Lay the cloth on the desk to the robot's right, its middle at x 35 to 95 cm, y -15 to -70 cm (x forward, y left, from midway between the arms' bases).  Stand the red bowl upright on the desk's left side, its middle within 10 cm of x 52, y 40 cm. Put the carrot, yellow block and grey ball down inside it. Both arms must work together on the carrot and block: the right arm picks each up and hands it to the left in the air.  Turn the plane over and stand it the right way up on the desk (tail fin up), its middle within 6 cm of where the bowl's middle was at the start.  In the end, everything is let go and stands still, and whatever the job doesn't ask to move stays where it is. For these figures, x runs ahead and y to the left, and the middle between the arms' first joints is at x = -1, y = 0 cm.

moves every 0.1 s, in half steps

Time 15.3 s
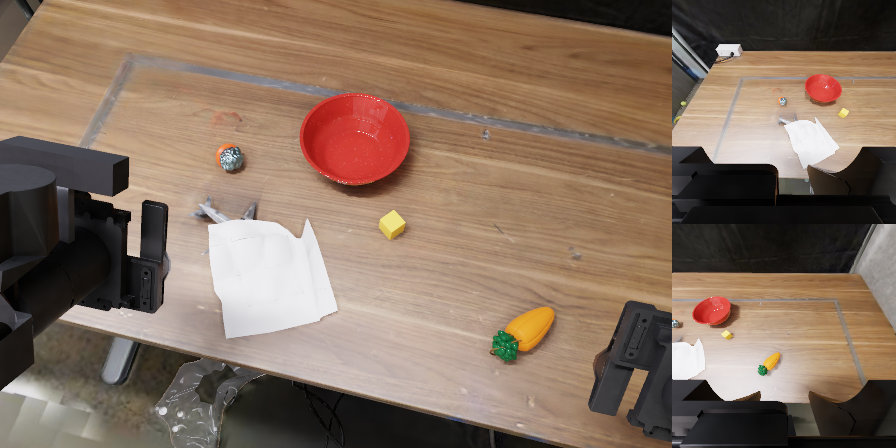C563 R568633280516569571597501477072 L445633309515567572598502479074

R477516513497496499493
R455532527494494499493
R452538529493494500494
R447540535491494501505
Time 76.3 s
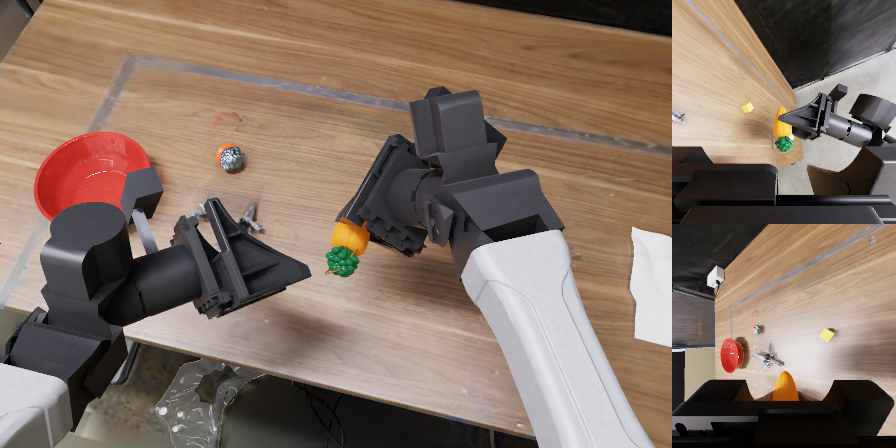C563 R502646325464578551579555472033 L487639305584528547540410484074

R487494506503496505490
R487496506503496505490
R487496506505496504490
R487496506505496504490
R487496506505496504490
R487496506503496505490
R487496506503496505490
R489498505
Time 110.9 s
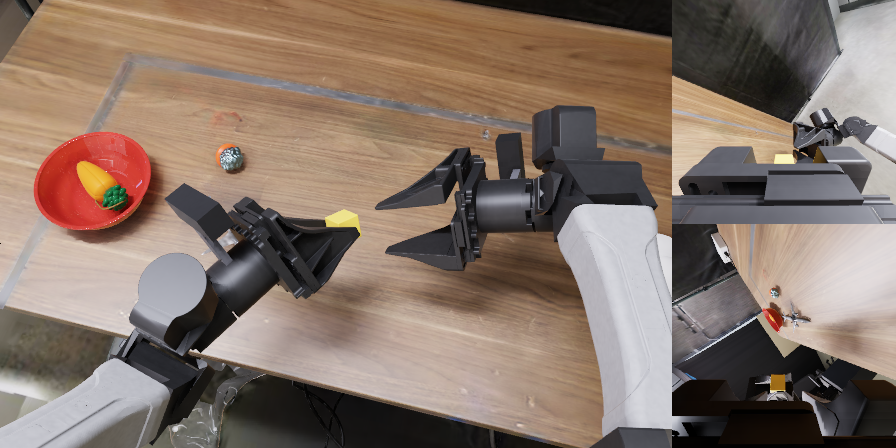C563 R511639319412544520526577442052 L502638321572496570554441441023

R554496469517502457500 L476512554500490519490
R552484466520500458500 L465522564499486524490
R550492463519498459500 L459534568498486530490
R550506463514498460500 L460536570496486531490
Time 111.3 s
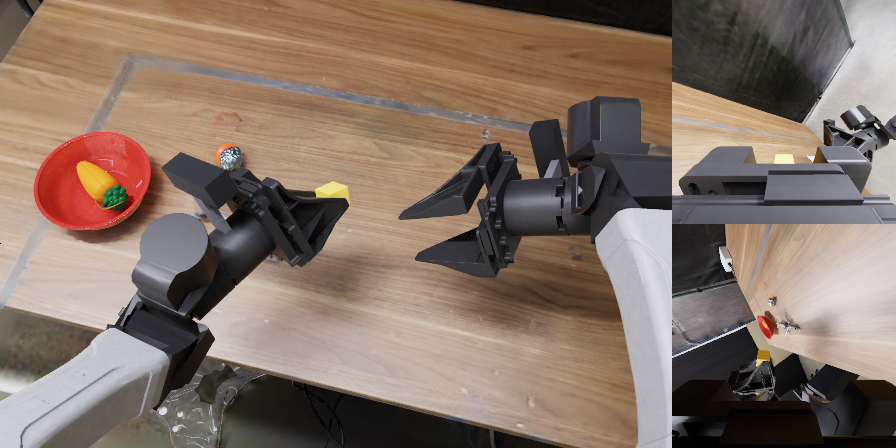C563 R518635315421556526539578451052 L498639331567502574564448443023

R557516463510500457500 L452538572496486534490
R560522463510500457500 L446540571494486538490
R557522467510500460500 L446538567495488537490
R558518469511500459500 L440540566494488538490
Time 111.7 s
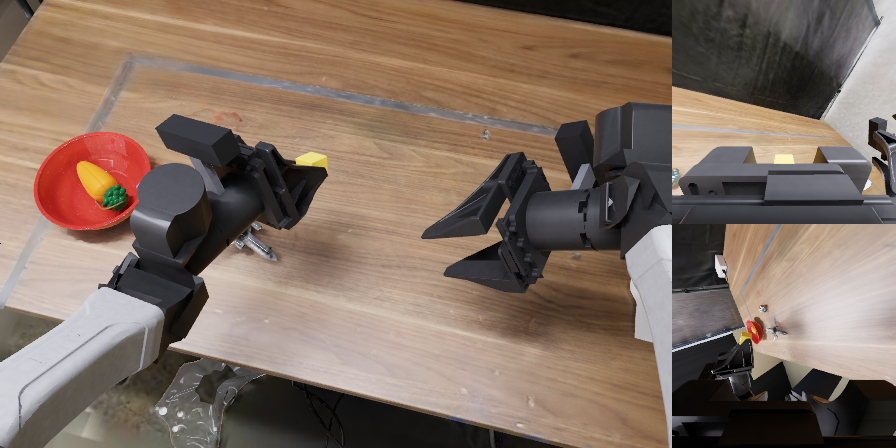C563 R524636311432566531552573456052 L491642343561512578575459447023

R560514470513498458500 L434542563492488539490
R559514473512498461500 L436542556491490537490
R562512474514498460500 L430540553489490538490
R563514475515500457500 L426542551488492539490
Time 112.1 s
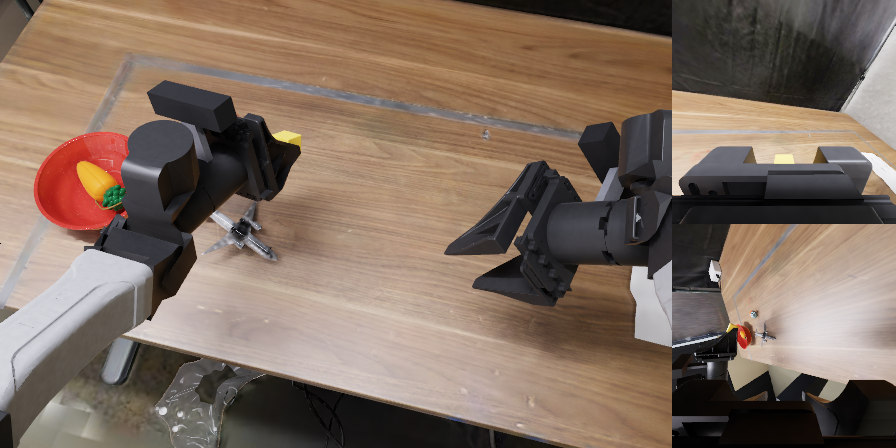C563 R531636307443574535563567461052 L482645353554523581583472452022

R561512479516500458500 L427540546489494538490
R562510485520500458500 L420542543488494539490
R567508492524500456500 L417544538486496540490
R564508496523500459500 L419540534485496539490
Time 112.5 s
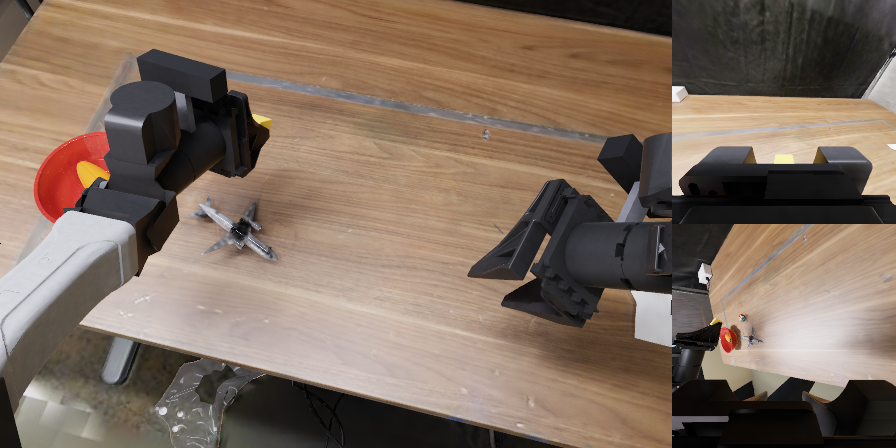C563 R537637302456580541574558465052 L472648361547534582588486455022

R566504495523500459500 L413538528484496537490
R564502491520498458500 L410538523482498538490
R562500488518500462500 L412538519483500535490
R561498486519500459500 L407536516481500537490
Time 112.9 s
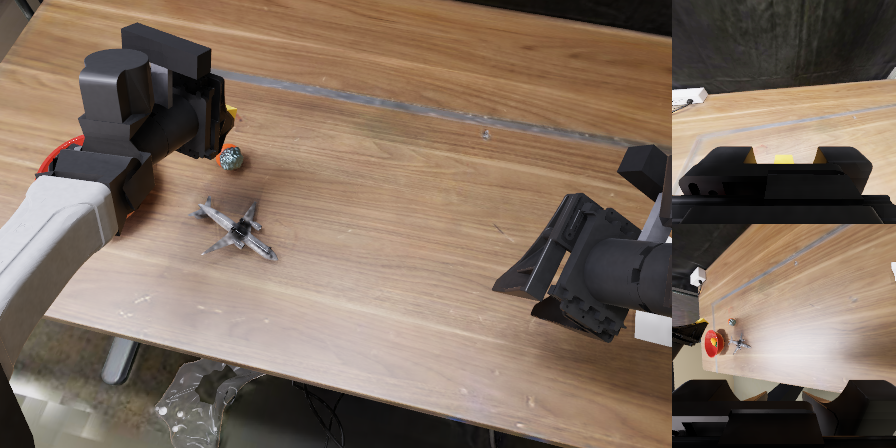C563 R543637299467582546581550469052 L461649367540544581590498457022

R563500483519500459500 L404538511479502538490
R561500486517500460500 L411534506478502536490
R562498488517500460500 L408532498478504536490
R563498487517500460500 L404532492476506537490
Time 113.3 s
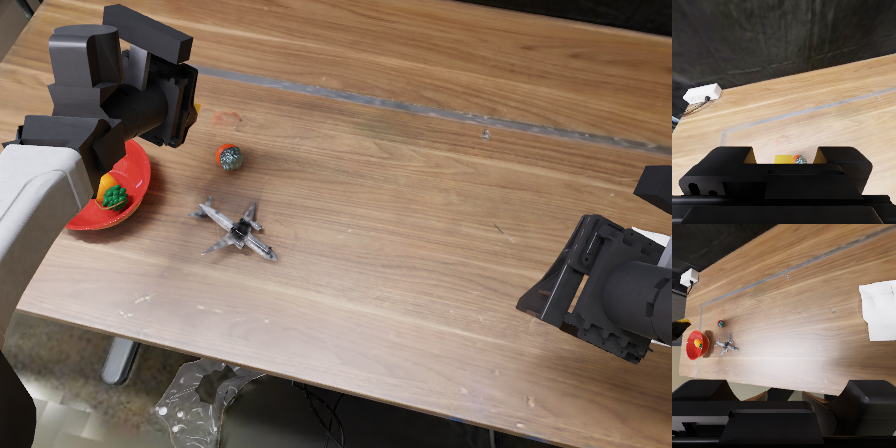C563 R549636294481582553589538473052 L446651370531556577589512456022

R561500486516500463500 L409532488477508534490
R563500487517500460500 L404530484474508534490
R566500490517500457500 L402530478473510532490
R564500491517500457500 L407528475472510530490
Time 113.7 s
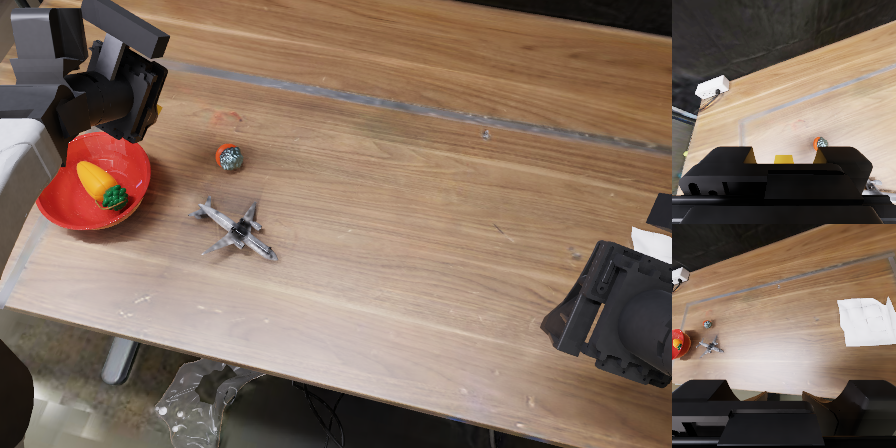C563 R555636290491581558593527476052 L434652371525565572585521452022

R567498492517500457500 L407534468471512529490
R568496491517502457500 L406542463465514528490
R565496493517502460500 L418544463466514525490
R558496498515502464500 L437568470463512517490
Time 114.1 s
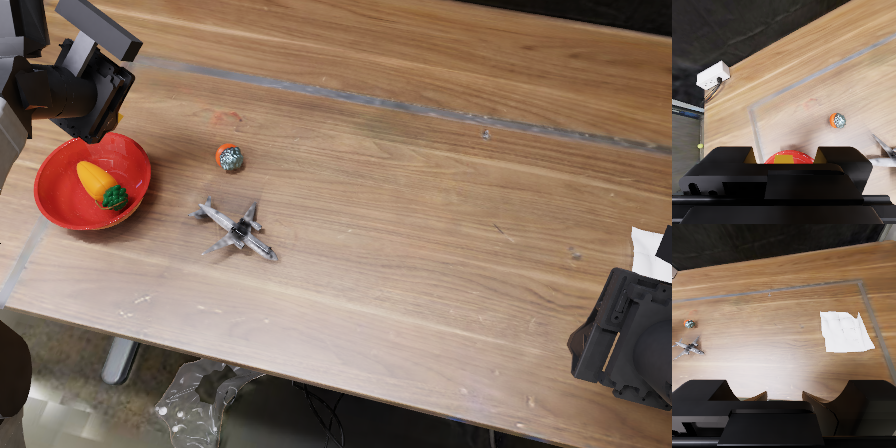C563 R562637286505576565597513477052 L419655369518576562579527445022

R553496501512502468500 L460590471460510512490
R549496501511502469500 L475602476459510508490
R540496502508502476500 L484582475468506502490
R532494505505500482500 L489568476477504501490
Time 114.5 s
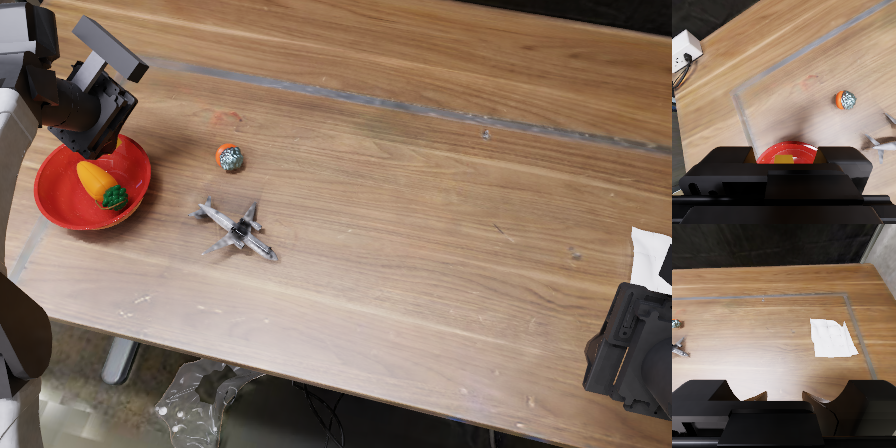C563 R566637285513572569597504478052 L416668368518586548575520437022

R526494507504500488500 L491548482486502500490
R522498507501502490500 L492540496493500500490
R518500505499502491500 L493548497493500500490
R517502503499502491500 L492554498492498498490
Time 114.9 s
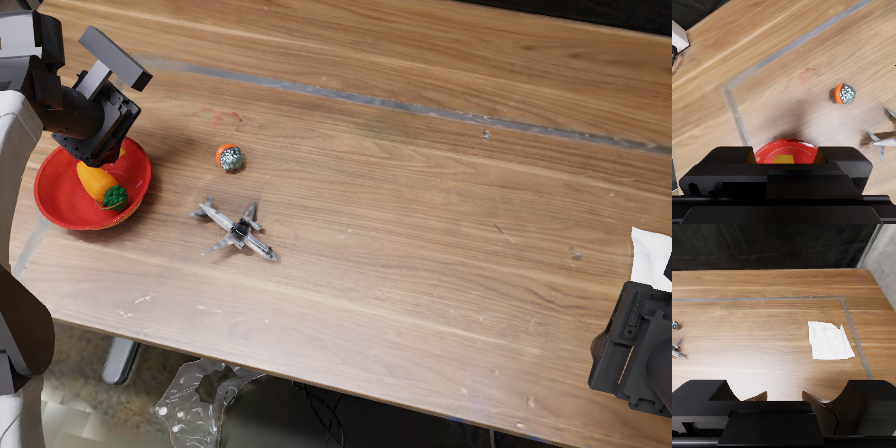C563 R567636285514571569597503478052 L416671367518587545575518436022

R515500505500500493500 L493552500493498500490
R515500505500500493500 L493550500493498500490
R515500505500500493500 L494544502
R514502503500500493500 L493540504
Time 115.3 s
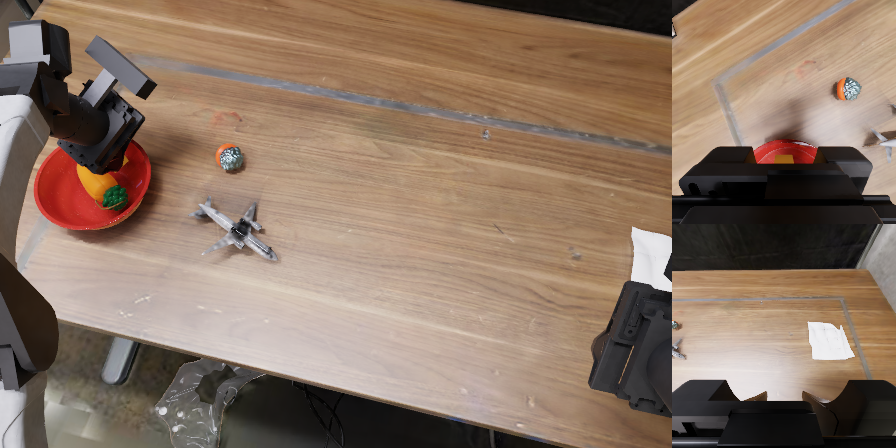C563 R567636285514570570597503478052 L416675366518589543575516435022

R514502503500500493500 L493536504
R514502503500500493500 L493532504
R514500503500500493500 L494528502
R514500503500500493500 L494524502
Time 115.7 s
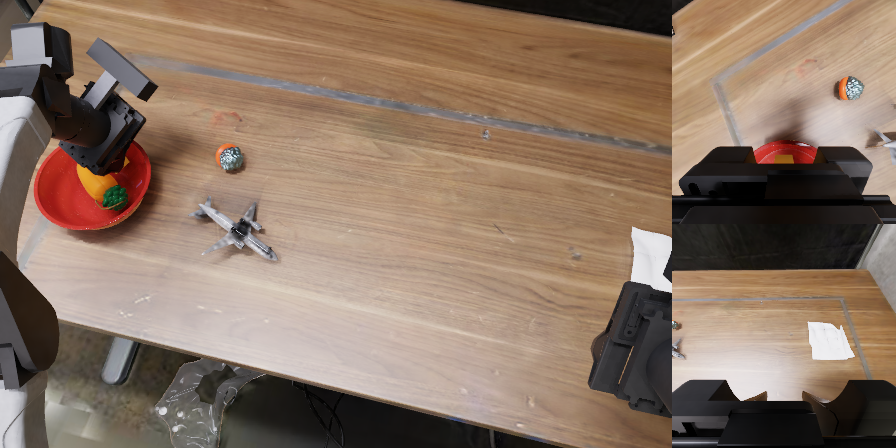C563 R567636285514570570597503478052 L416676367518589543575516435022

R514500503498500494500 L494524502
R514500503498500494500 L494524502
R514500503498500494500 L493524500
R514500503498500494500 L491524501
R514500503498500494500 L493524500
R512500504498502494500 L494522502
R509500503 L494522502
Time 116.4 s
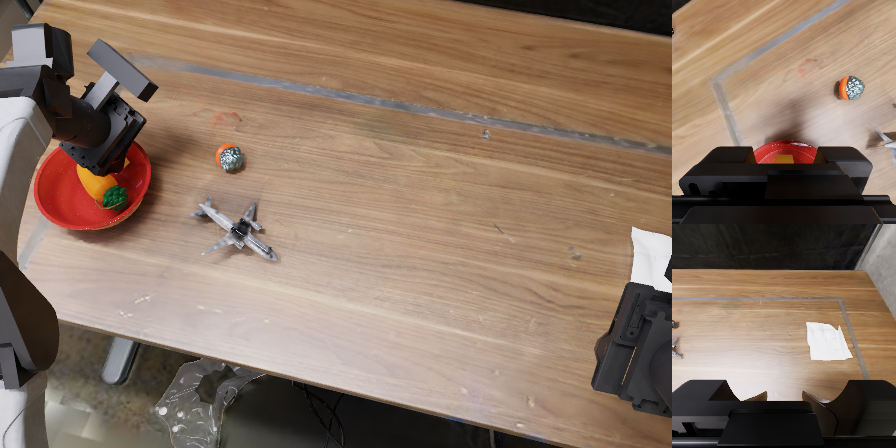C563 R568636285515570570598501478052 L416676367518589542575516435022

R508500504 L494522502
R506500506 L492522503
R503500505 L491522501
R503500505 L494520502
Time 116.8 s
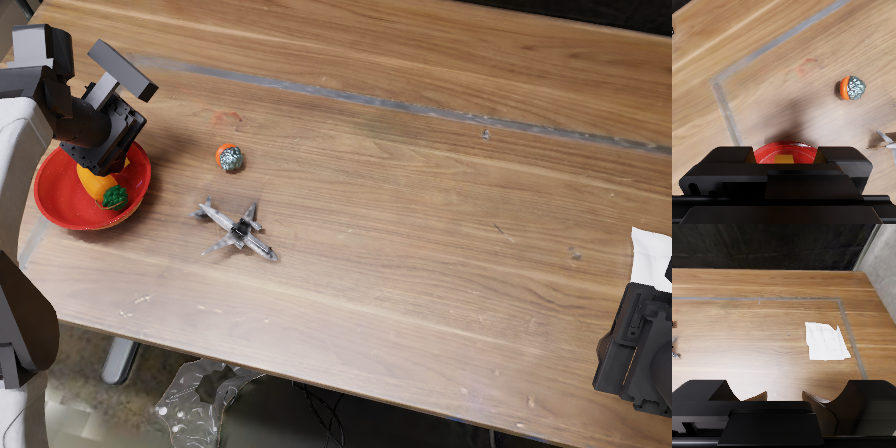C563 R568636285516570569597500478052 L416677367518589543575516436022

R503500505 L496520501
R503500505 L496518501
R503500505 L496518501
R502500506 L496518501
R502500506 L497518499
R502500506 L497518499
R502500506 L497518499
R502500506 L496516501
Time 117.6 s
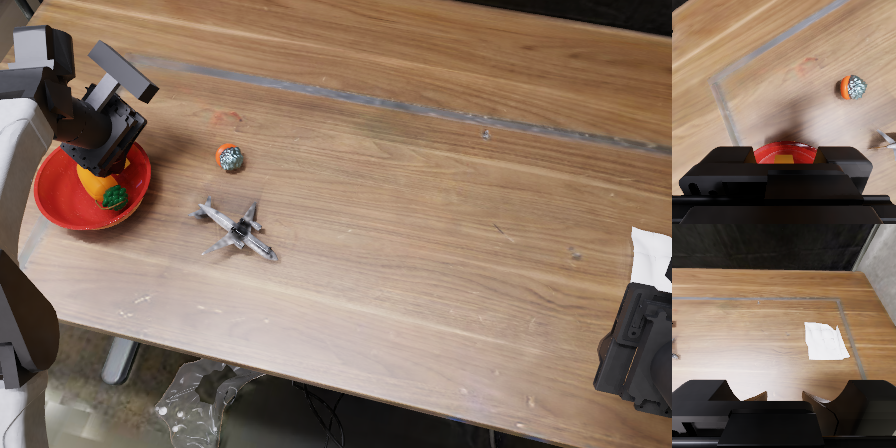C563 R569637285517570569597500477052 L416677367518589543575516435022

R502500506 L496514501
R502500506 L496514501
R501498504 L496514501
R501494504 L496514501
R501492504 L496514501
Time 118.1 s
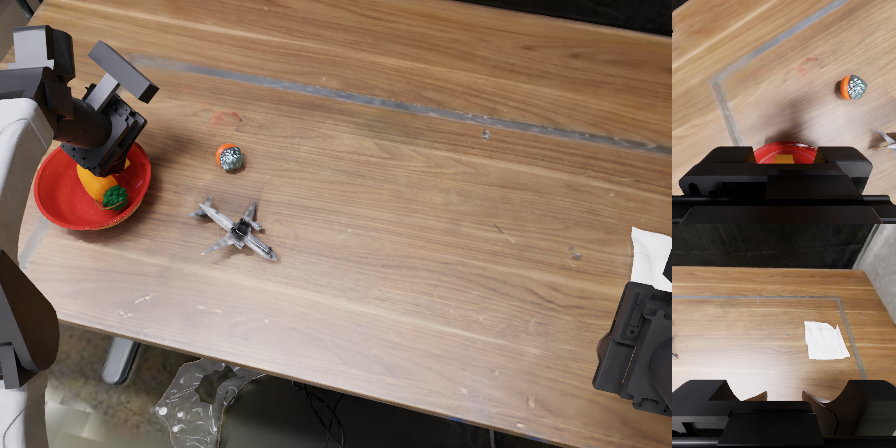C563 R569637285517571568597499477052 L416677367518589543575516435022

R499494503 L496514501
R499496503 L496514501
R499496503 L497514499
R499496503 L497512499
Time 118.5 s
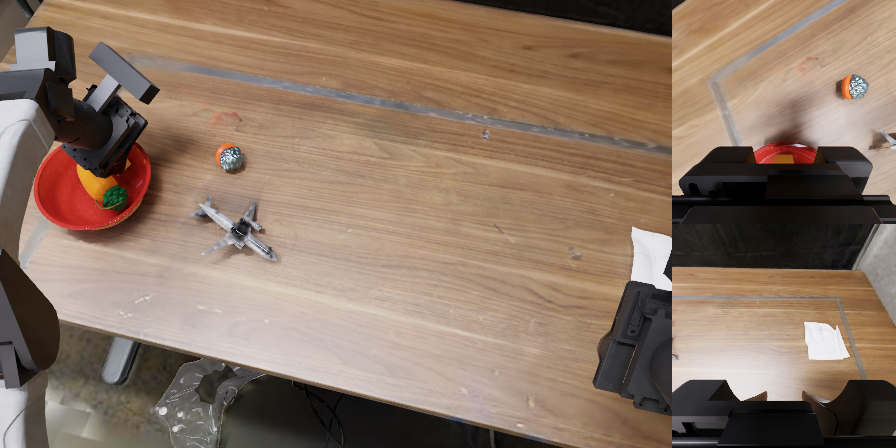C563 R569637285517571569597499477052 L416678367518589542575516435022

R499496503 L497508499
R499496503 L498504501
R499496503
R499496503
R499496503
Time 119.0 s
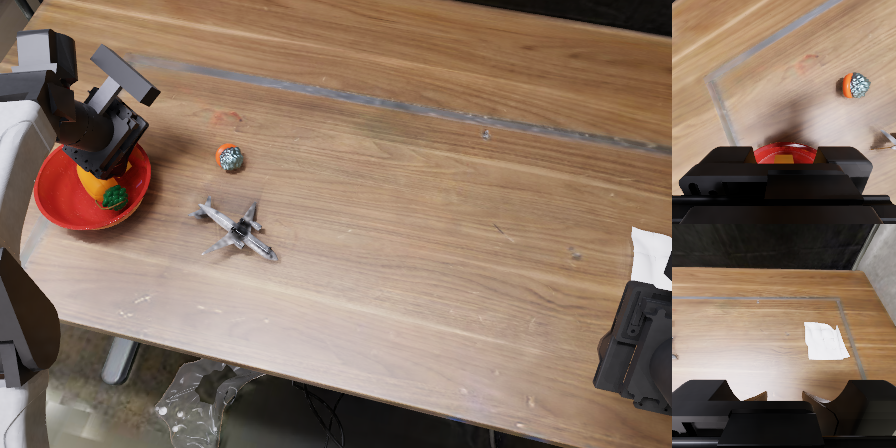C563 R569637285517571569597499477052 L416679367518589542575515435022

R499496503 L498500501500500500518
L498500501500500500518
L498500501500500500516
L498496501
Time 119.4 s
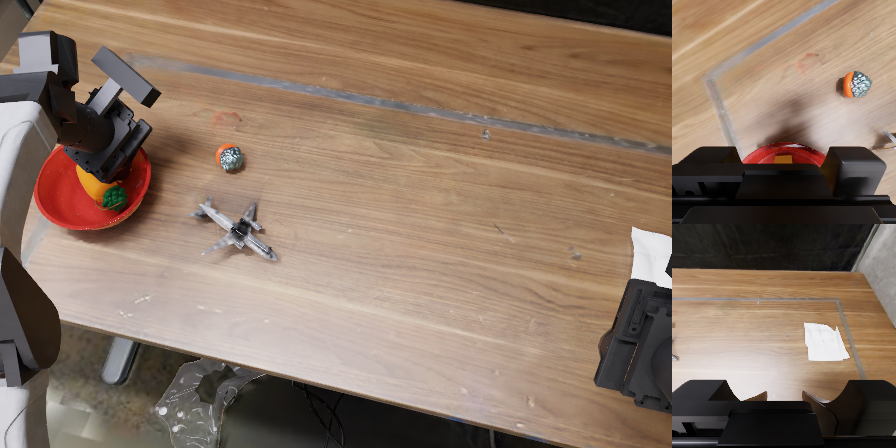C563 R569636286517570569597499477052 L416680367518589541575515435039

L498494501
L498494501
L498494501
L493446493506494498500
L489400483509488496500
L497372481517474493500
L507344478523462492500
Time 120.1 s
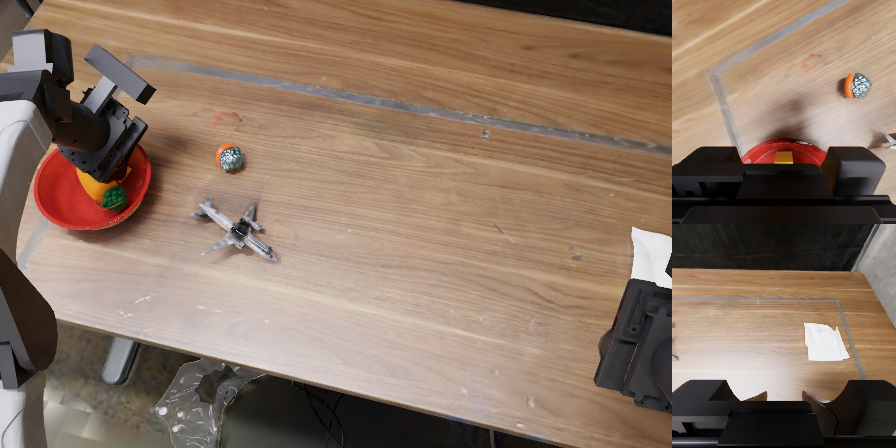C563 R569636286517570569597499477052 L415677365516589542579514440039

L511356483524470493509
L521378491526464492509
L534414487522460490500
L550444474514452488500
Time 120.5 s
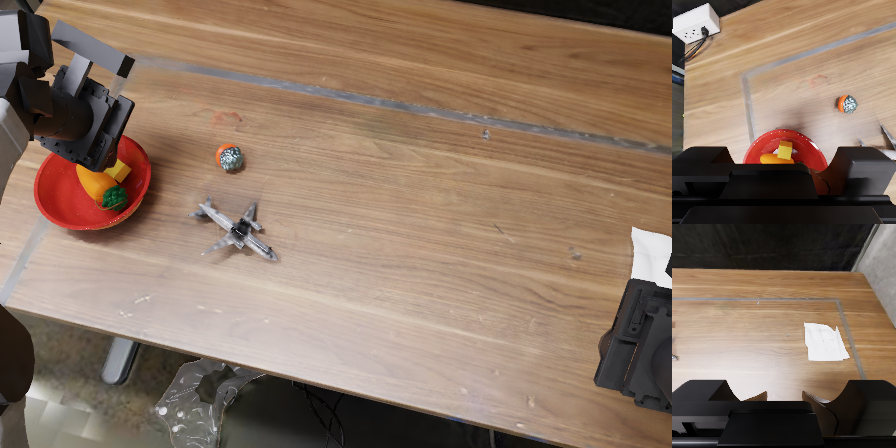C563 R569636286517570569597499477052 L415664363511585551588516455049

L563446475515450486500
L566436480517448486500
L564426482522444486500
L562424481522442486500
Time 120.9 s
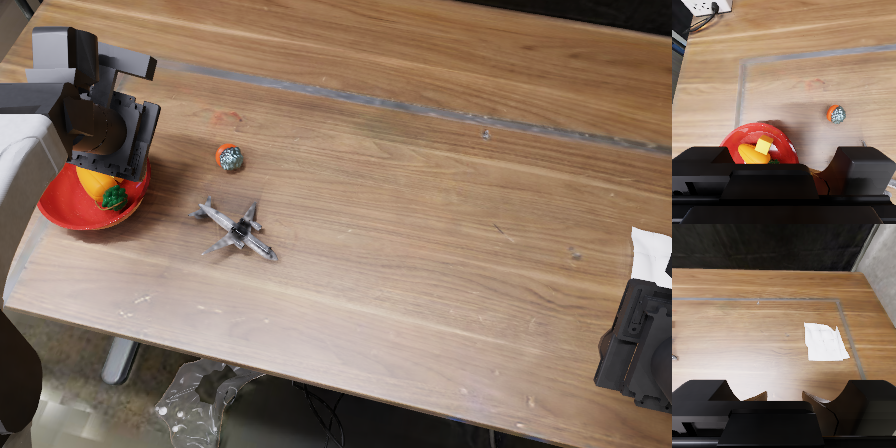C563 R569636286517570569597499477052 L426666357503586551596511475048

L559428478522442486500
L559438466515442486500
L557448453508440487500
L556450451507440486500
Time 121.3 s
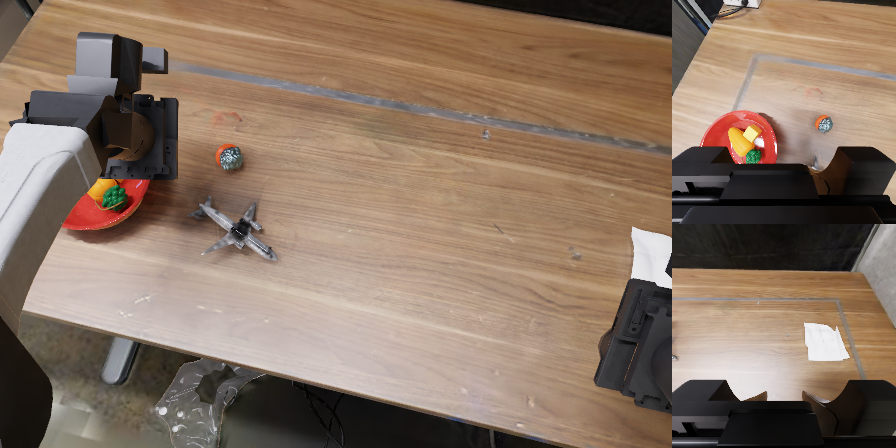C563 R569636286517570569597499477052 L436663353491584553600507505048

L555452449507440486500
L554452455510442486500
L553450460512442485500
L552470459507442488500
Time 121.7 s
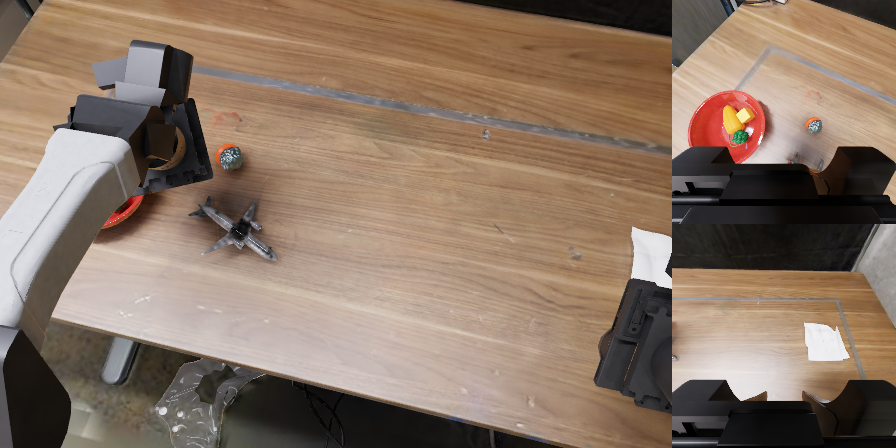C563 R569636286517570569597499477052 L446663350482584552595502531048

L551486454502442489500
L549486454502442489500
L550484455502442489500
L551480457504440488500
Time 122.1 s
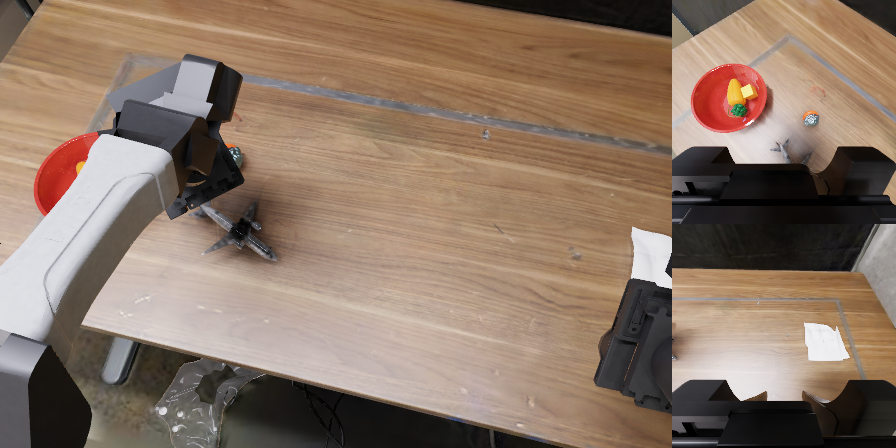C563 R569636286517570569597499477052 L455663344473584547584497554048

L553478460505442489500
L536484467502456492500
L531490467498458494500
L523496470498460494500
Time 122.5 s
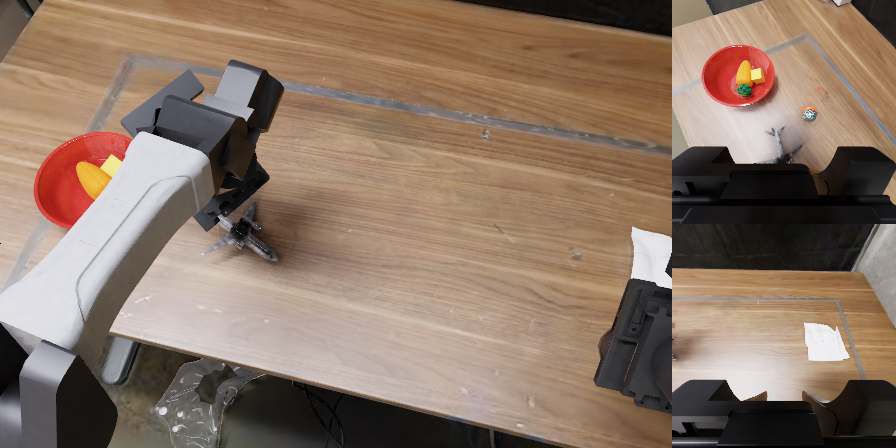C563 R569636286517570569597499477052 L462662341467584542570492571048

L522496471499464496500
L515500476498474497500
L508502483499482498500
L500502493502488499500
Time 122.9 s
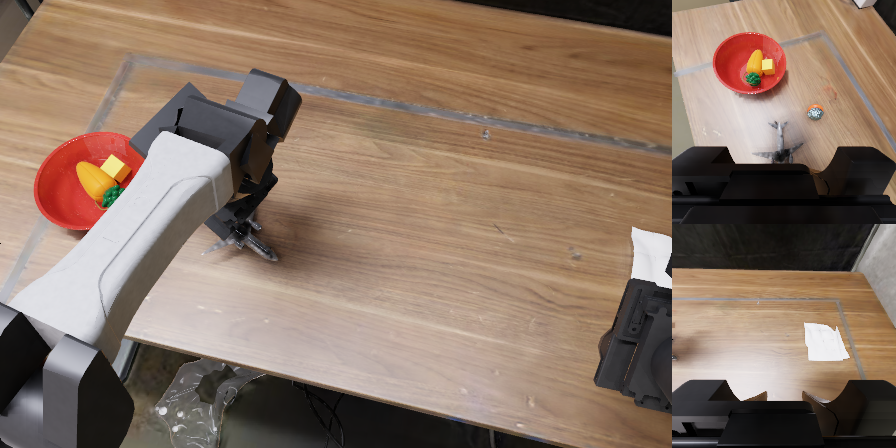C563 R569636286517570569597499477052 L464664339463585538561491579048

L497504495500490500500
L498508497500492500500
L496512498499492498500
L496512498499494498500
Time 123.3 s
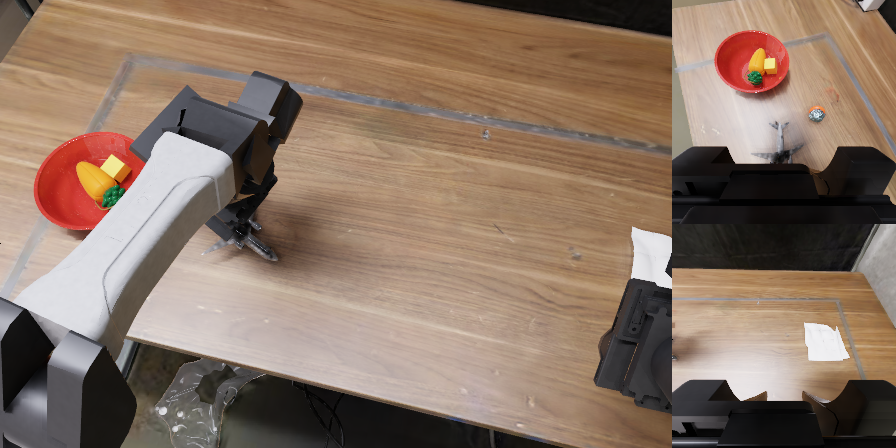C563 R569636286517570569597499477052 L464665340462585537558491581048

L498508497
L499506496
L499504496
L499502496
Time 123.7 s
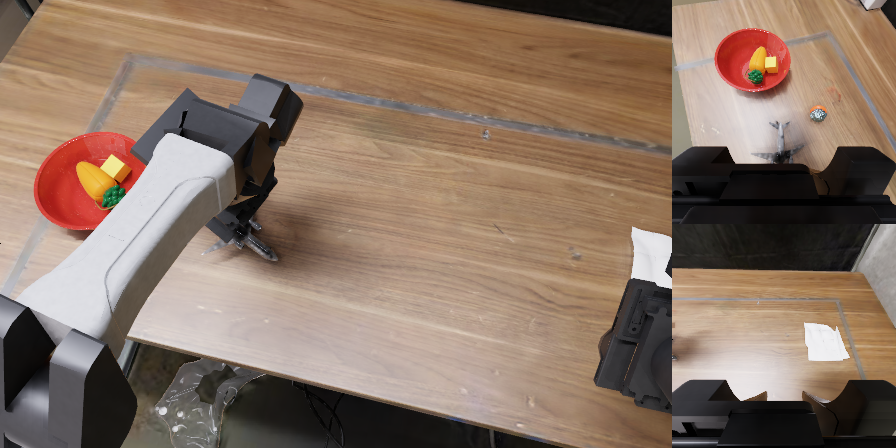C563 R569636286517570569597499477052 L464666340462585537558491581048

hold
hold
hold
hold
L502494499
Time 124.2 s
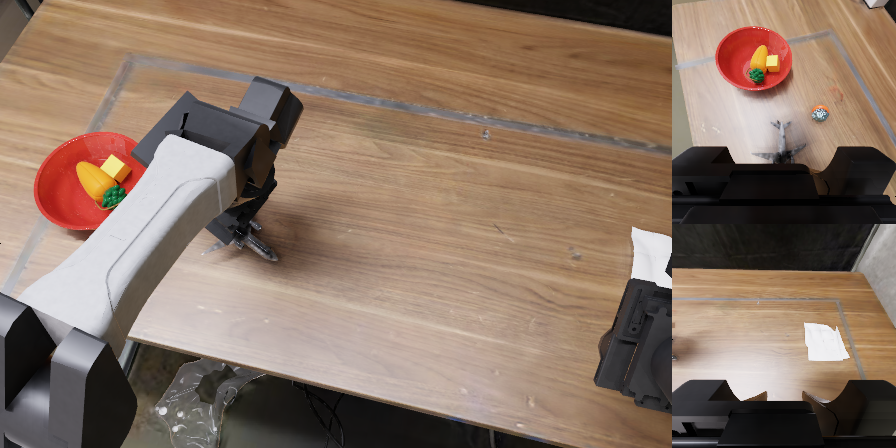C563 R569636286517570569597499477052 L464667339462585536557491582048

L502494499
L502494499
L502494499
L502492499
L501492502
L501492502
L489516512500498500500
L478538522500496500500
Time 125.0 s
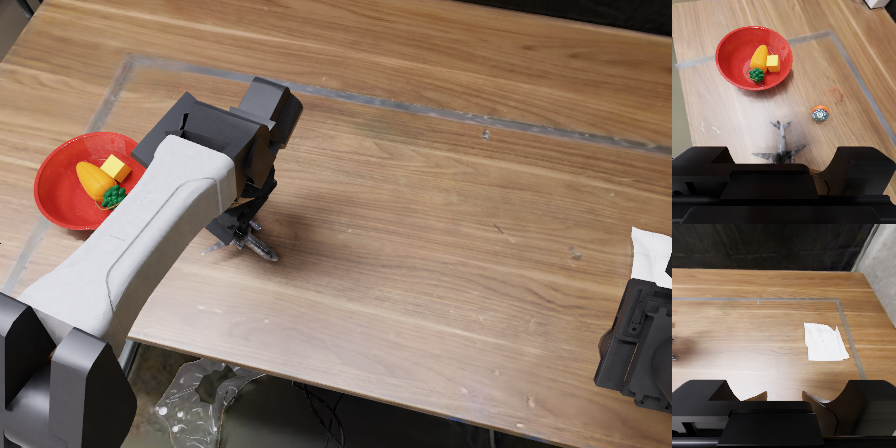C563 R569636286517570569597499477052 L463667340462585536556491582048

L472552526
L477550520
L483546518498498501500
L490536518
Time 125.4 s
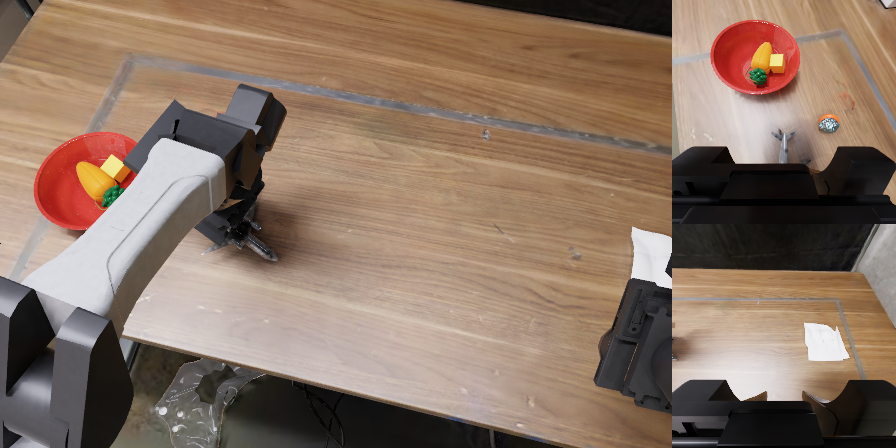C563 R569636286517570569597499477052 L459674342460585534553491584048

L489534517
L488534515
L486532512
L489530512
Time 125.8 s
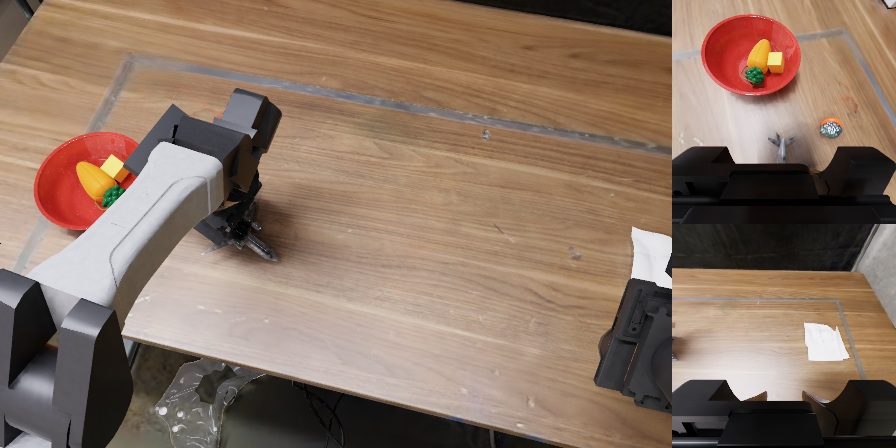C563 R569636286517570569597499477052 L458677344460585535552489585048

L491528508
L491526508
L493528507
L493524504
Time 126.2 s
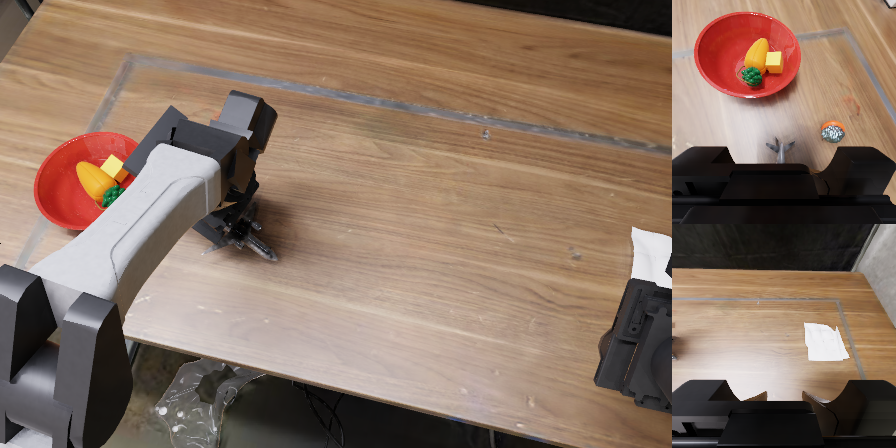C563 R569636286517570569597499477052 L457679346460584536552489585048

L497520502
L497516499
L499514498
L499512498
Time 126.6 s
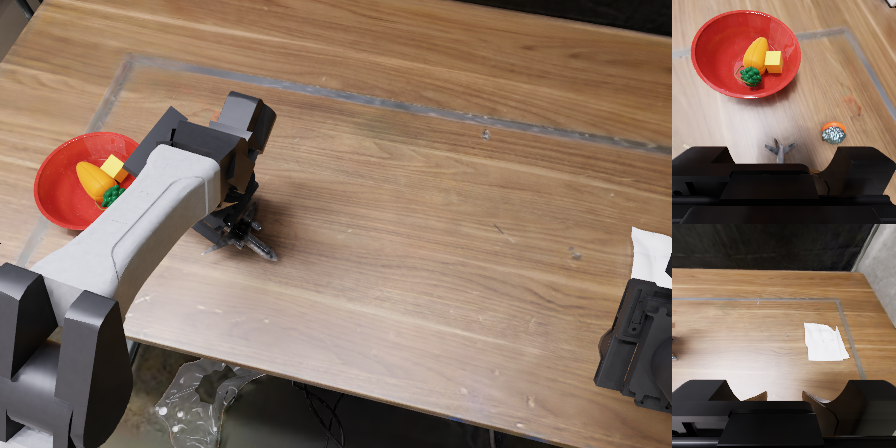C563 R569636286517570569597499477052 L456680346460584536552489584048

L499514498
L498514497496504501500
L498512497
L498512497496504501500
L499510498496504501500
L499510498
L499510498
L499508498
L499510498496504501500
L499508498
L499508498496504501500
L499508498
L499510498496504501500
L499510498
L499510498496504501500
L499508498496504501500
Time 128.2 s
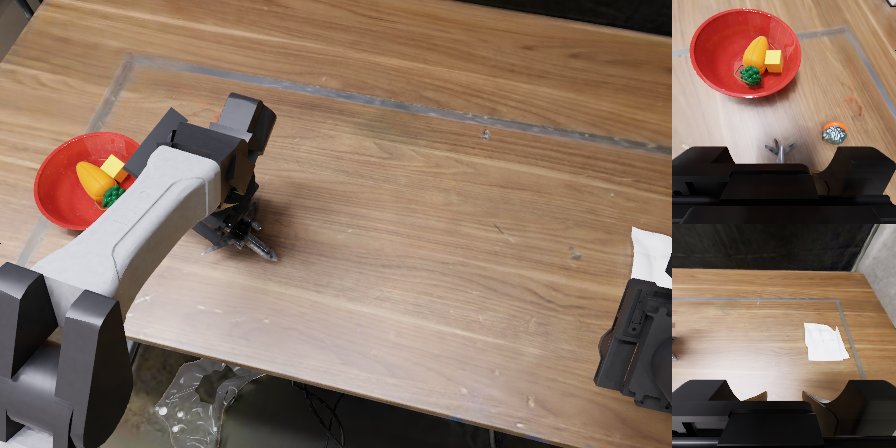C563 R569636286517570569597499477052 L456681346460584536553489584048

L499508498496504501500
L499508498
L499508498
L499508498496502501460
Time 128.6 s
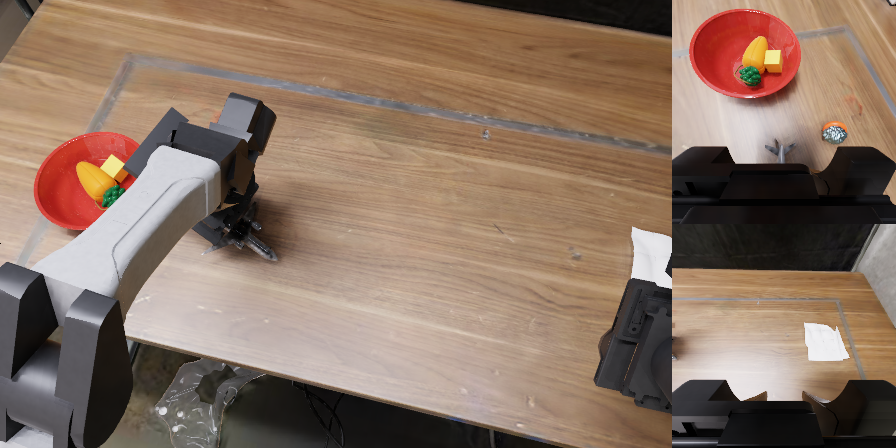C563 R569636286517570569597499477052 L456681346460584536553489584041

L499508498496502501460
L499508498496502501472
L500506500497502499492
L499506498497502499493
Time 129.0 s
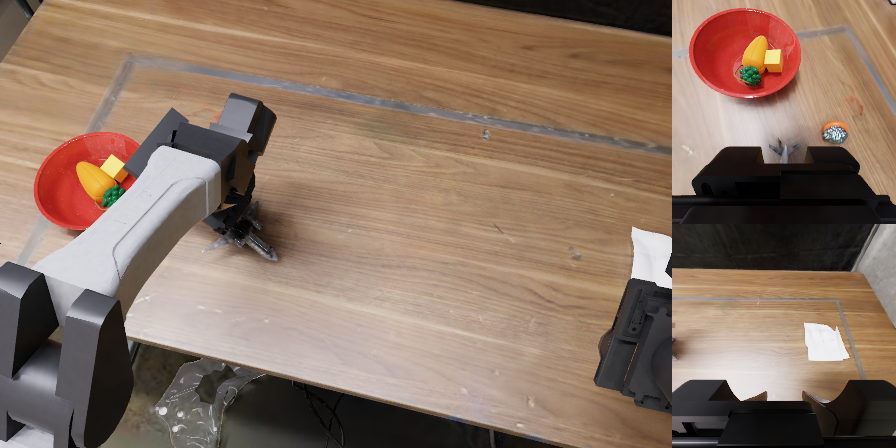C563 R569636286517570569597499477052 L456681346460584536553490584013

L500506500497502499493
L499506498497502499487
L499506498
L499506498
L500506500
L499506498
R492504503498498508496 L499476496499502496490
R486510504496498519500 L498446494502504492490
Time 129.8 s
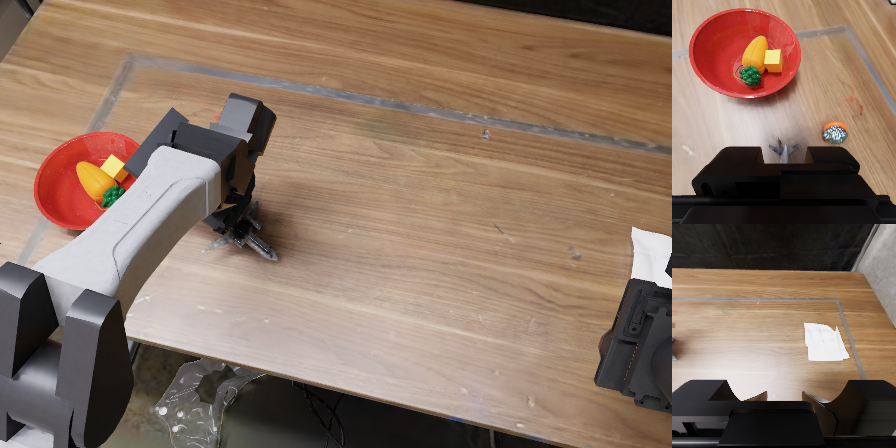C563 R569637286516570569597500477048 L456681346460584536553490584013

R478512507493498529500 L498418489507506488490
R482508505495500525500 L498418489507506488490
R471498507496498534500 L506408491518508476490
R461492509495496544500 L518406491527512468490
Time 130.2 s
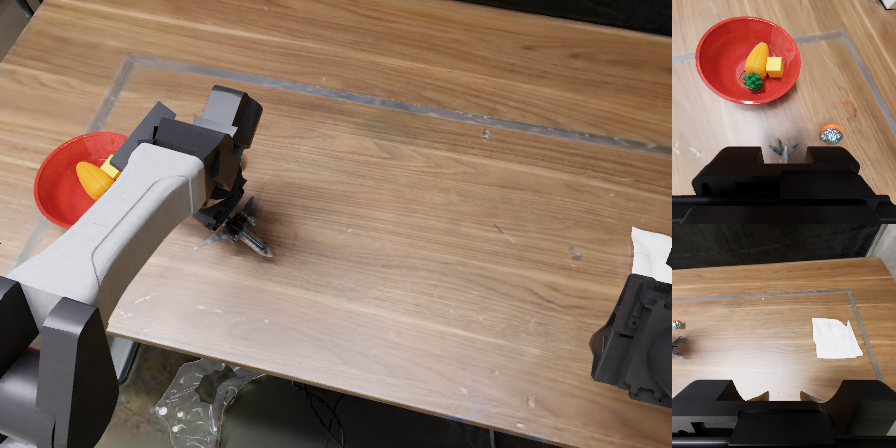C563 R567639287507574567597510478046 L455676345465586537554486583013

R455490515494496552500 L535410491533514459490
R451492516492496558500 L549408506541516454490
R443492511492494560500 L565406515547516448490
R442490510492494560500 L574404514547514445490
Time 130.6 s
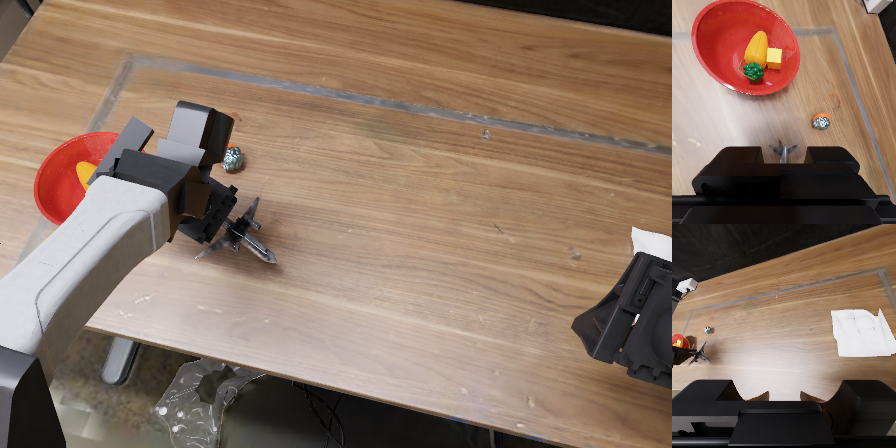C563 R562638291489575566593532480046 L458671341482586548553468578013

R442488510493494562500 L583402513547516445490
R443486511493494562500 L590398510547518445490
R447480521497494562500 L591398507547518445490
R450472530502492558500 L587396505547516445490
